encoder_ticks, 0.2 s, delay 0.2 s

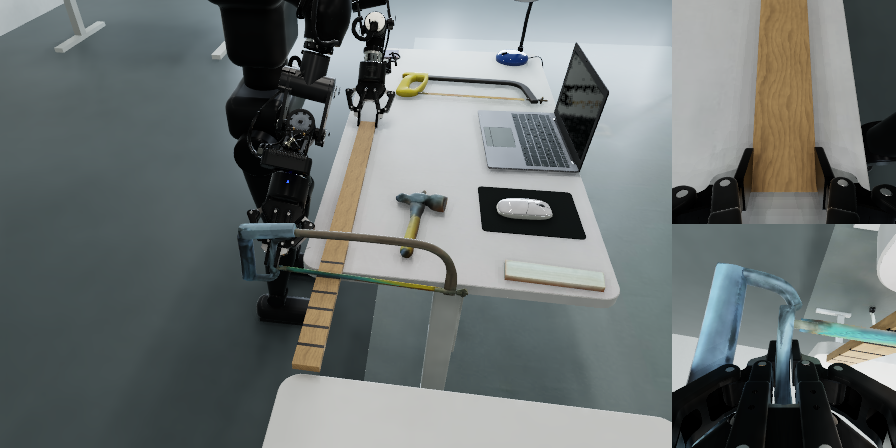R joints 63 -10 -100 74 81 -24 3, 170 -611 49, -7 -78 -62, 99 4 -17, 14. L joints -55 7 16 -68 -52 4 15, 264 1 17, 1 -62 -79, -100 -2 1, 46. Camera 434 -1277 703, -16 76 -63, 98 19 -2
2768,1935,911,2887,2971,1770,2077,14,1423,2132,2234,1278,1457,2092,2223,46

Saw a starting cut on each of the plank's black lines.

2679,1877,950,3052,3054,1728,2348,0,1424,2133,2232,1278,1458,2093,2224,0
